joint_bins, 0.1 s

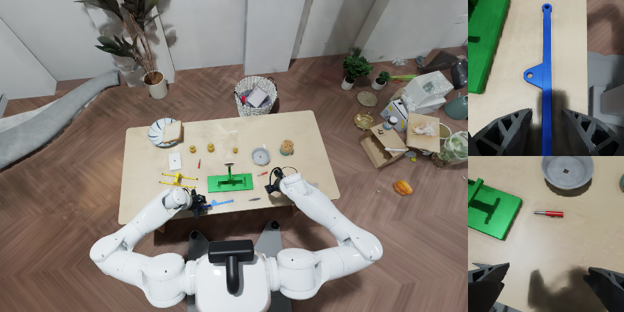R joints -66 -21 54 -121 103 58 -39, 402 -235 124, 40 15 -91, 37 -93 0, 79. L joints 55 -28 -25 -106 -20 31 -43, 338 128 16, 8 -49 -87, -99 -16 0, 30. Camera 1 -6 1289, 44 -2 -90, -5 -100 0

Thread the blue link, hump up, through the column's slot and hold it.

128 128 128 128 128 128 128 255 129 129 128 128 127 125 129 0
